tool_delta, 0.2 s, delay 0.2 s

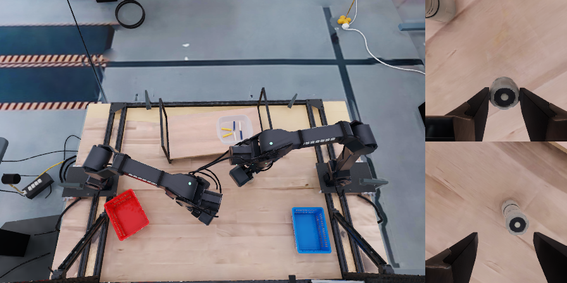R 132 856 307, -8 99 9, 81 2 59, 47. L -82 930 193, 0 100 1, 81 0 -59, 26. Camera 1005, -1 90 44, 100 1 0

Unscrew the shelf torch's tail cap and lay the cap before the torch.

R506516499497487505499 L490510555500499500474
